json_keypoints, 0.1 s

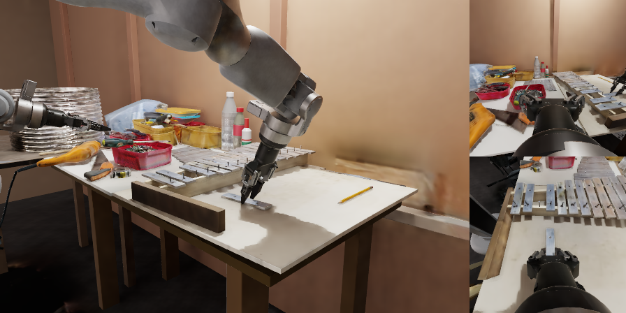R 566 -248 22, -2 43 -90, 100 6 0, 32. L 423 225 169, 95 -13 -27, -13 -99 -1, 102. Camera -57 -851 334, 67 70 -23, 72 -69 0
{"right": {"points": [568.9, -300.0, 130.4, 540.4, -249.5, 22.2, 592.4, -246.6, 22.4]}, "left": {"points": [308.1, 239.9, 201.6, 414.6, 164.3, 169.1, 430.9, 285.0, 169.8]}}

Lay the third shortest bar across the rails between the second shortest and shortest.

{"right": {"points": [567.9, -299.7, 131.2, 547.6, -248.6, 23.1, 583.0, -246.6, 23.2]}}
